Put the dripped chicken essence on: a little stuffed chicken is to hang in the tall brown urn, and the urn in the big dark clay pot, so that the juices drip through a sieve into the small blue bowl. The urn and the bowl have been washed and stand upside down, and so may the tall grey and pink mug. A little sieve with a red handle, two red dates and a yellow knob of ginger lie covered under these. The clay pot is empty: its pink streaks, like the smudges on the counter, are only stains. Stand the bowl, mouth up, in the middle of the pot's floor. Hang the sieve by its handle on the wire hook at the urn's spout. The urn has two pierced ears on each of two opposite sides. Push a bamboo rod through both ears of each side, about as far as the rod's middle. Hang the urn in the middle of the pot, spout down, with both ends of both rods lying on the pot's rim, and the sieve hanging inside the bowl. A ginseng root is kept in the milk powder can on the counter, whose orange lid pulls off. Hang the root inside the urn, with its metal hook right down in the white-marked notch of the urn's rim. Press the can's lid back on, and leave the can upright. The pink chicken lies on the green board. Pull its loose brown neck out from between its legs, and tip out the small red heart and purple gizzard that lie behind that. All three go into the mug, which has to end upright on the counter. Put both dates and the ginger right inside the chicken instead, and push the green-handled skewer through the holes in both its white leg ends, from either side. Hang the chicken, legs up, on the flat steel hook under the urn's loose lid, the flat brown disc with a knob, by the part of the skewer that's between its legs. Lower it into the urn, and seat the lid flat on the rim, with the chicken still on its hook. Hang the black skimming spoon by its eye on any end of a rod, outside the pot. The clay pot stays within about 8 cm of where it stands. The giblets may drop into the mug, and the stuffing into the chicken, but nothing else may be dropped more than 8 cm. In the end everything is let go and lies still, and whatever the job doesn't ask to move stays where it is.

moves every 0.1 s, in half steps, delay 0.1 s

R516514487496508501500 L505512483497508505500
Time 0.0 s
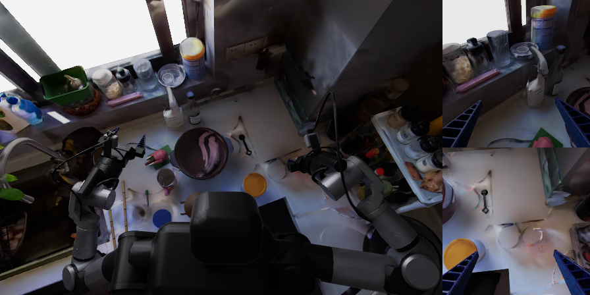C570 R573743332488583554597497526104e615684240 L412742356525528593596503473104e387747232

R532526476490518502500 L512524465492518512500
R557548455482530501500 L515542438487528519500
R571560444478538502500 L520554421484536523500
R578566437476542502500 L518560413482538526500
R578564437476542502500 L520558413482538526500
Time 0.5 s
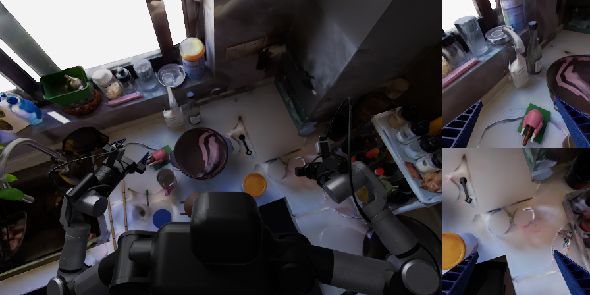C570 R586752322498589545600500503104e615686236 L418751342542541581585513450104e382738224

R578566437476544502500 L520558413480538526500
R580566436476544502500 L523558414480538526500
R562550450480532504500 L523556414482540526500
R544536463486524503500 L524556412482540526500
R521518482494512501500 L525558414482540526500
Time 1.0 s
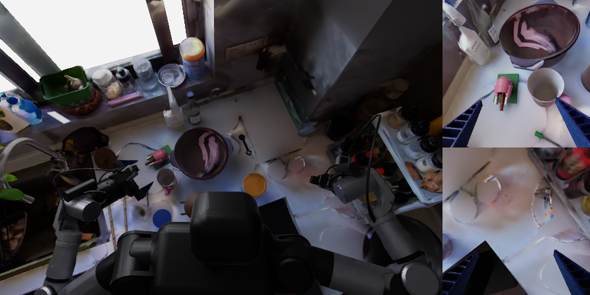C570 R603767309508596527595500469104e614687232 L424766320554564555557520421104e379728218

R509506492 L529560413482542526500
L527560414482540526500
L527560414482540524500
L527562414480542524500
L525566416480542526500
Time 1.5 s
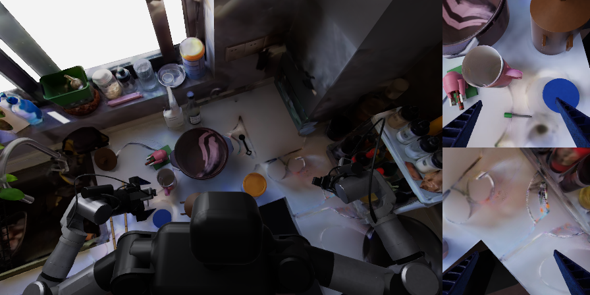C570 R605768307509596525594500466104e614687231 L430782298551583523520515403104e376721220

L524570422482542526500
L525574426482542524500
L518560446485534517500
L514544465490524512500
L505522485495510507500e494496534
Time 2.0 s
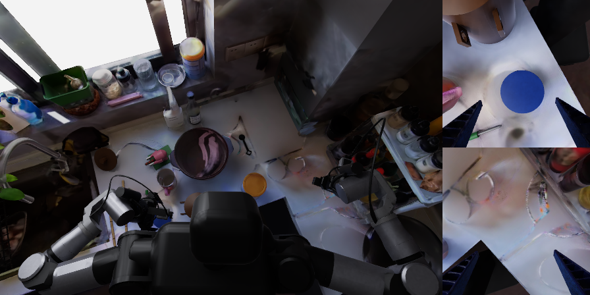C570 R605768307509597525594500466104e614687231 L435799281535593496485501401104e371719234

L503506495e493486518
hold
hold
hold
L500518500
L498536500
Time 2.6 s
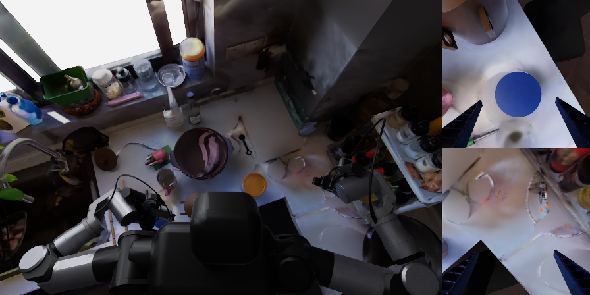C570 R605768307509597525594500466104e614687231 L435801280533594494483500402104e371719238

L500544498
L500544500e500504512
L500540500e497498519
L496538499
L500528498
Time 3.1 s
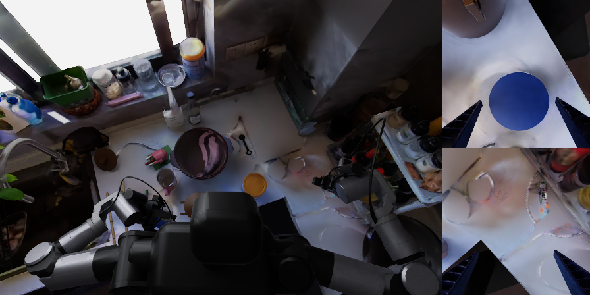C570 R605768307509596525594500466104e614687231 L435811280533594494483500402104e371722239

L502516500
L500506500500500500460e495486515
L500502500500502500460e493482516
L500502500500502500460
L502502500500500500470
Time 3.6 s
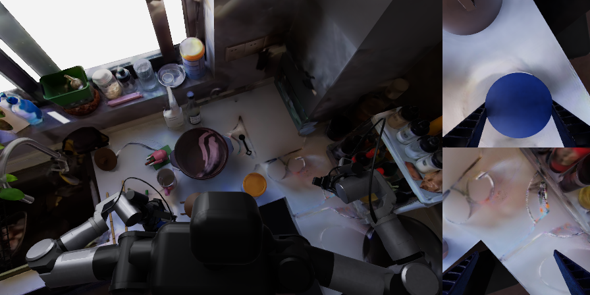C570 R605768307509596525594500466104e614687231 L435814280533594493482499402082e371722241

L500502500500500500470
L500502500500500500470
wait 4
R480498500500504512500 L500486498
R457496498500510524500 L500470498
R431488499505516538500 L505442503497496494490
R411486494507520550500 L509422504492494491490e483418530
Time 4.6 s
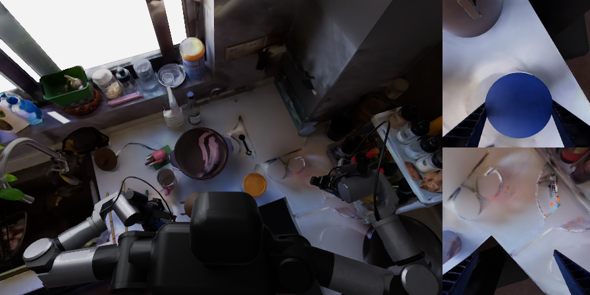C570 R599768306498597525592512461104e614689229 L435810280534594493483498401082e370718242

R405486493506520556500 L521410514485488486490e487424539
R405486493506520556500 L534408520480486481490
R405484493506522554500 L549412532478482478490
R403486492506520556500 L560416536475480476490
R401486492506520556500 L571422542475478474490
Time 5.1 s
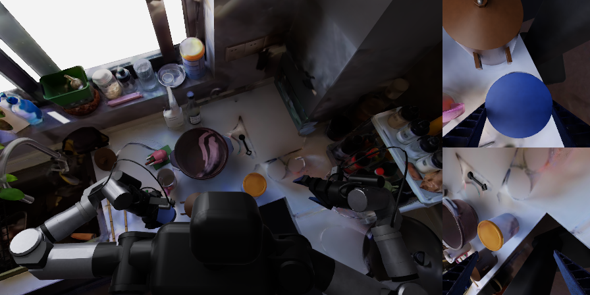C570 R574763304457584534565555448104e612697219 L445787283551584481495481402082e369708250

R401486492504520556500 L575428541473480475490
R399484492504518556500 L581434542473480475490e524566551
R401486492504520556500 L585438543473480475490e528566550
R399484494504520556500 L589442542472480473490
R397484495505520558500 L589446542472478473490
